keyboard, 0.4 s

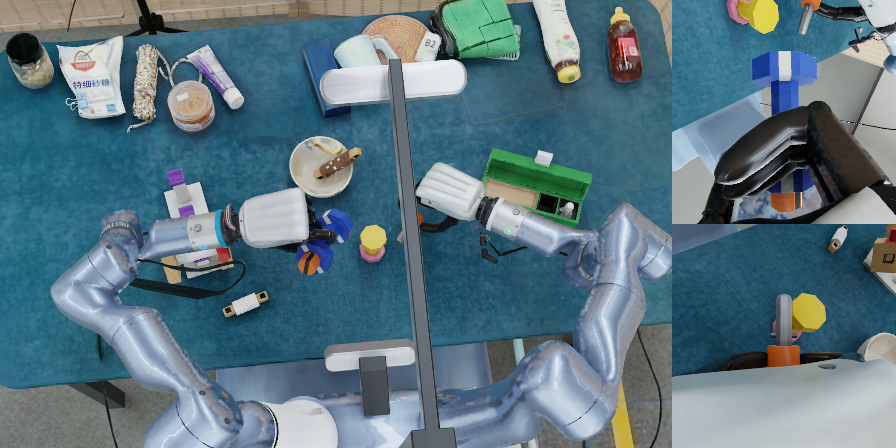R 136 1374 520, -57 77 -27, -75 -36 55, 26, tips -6 96 116, -22 115 143, -25 79 89, -39 79 74, -58 82 68. L -21 1249 432, 65 72 -25, 75 -66 7, 24, tips 3 97 119, 24 117 144, 24 77 86, 39 75 74, 56 75 66. Camera 1474, 0 94 35, 100 0 0

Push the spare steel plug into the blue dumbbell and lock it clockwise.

R> a78 r36 w15 k7 e1 j18 x26 L> x24
